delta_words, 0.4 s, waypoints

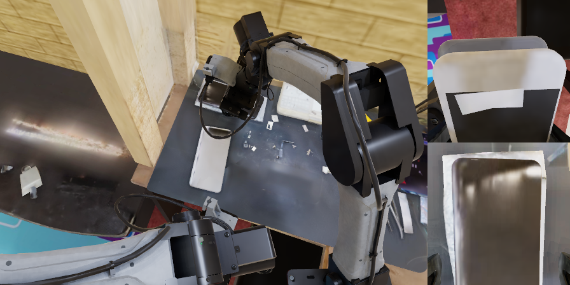R 47 674 434, -30 93 22, 34 -11 93, 93. L -25 618 35, -1 100 0, 92 1 -39, 60. Camera 703, 0 91 42, 100 0 0

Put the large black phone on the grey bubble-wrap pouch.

R right 1 up 27 away 5 tipaway 1 tipright 1 open 1 L right 3 down 5 away 62 tipaway 0 close 40
